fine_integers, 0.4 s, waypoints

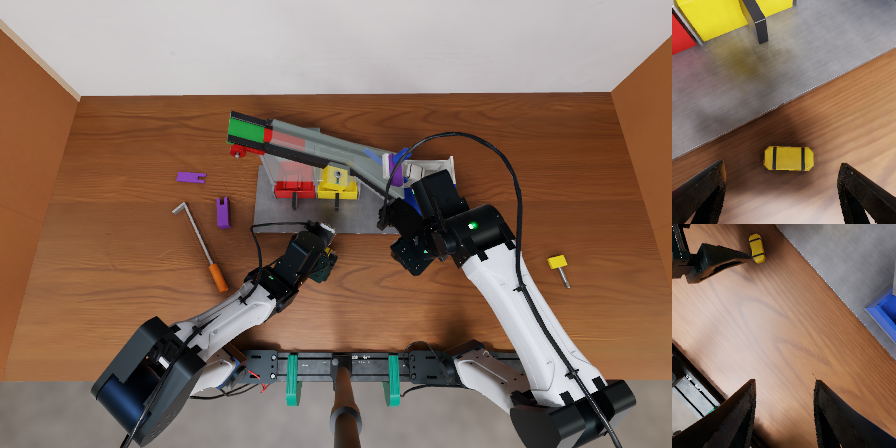R 227 -117 203, 11 29 -95, 70 -70 -13, 36. L 271 56 61, 57 -31 -76, -50 -87 -1, 68. Camera 49 9 891, 32 1 -95, 0 -100 -1
22744,-11665,20275,-26863,-10822,-3153,3585,27074,5555,6119,27074,-7281,10021,6769

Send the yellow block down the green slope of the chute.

22754,-11669,20256,-26882,-10811,-3166,3658,27895,4523,1838,26970,-7391,9822,6826
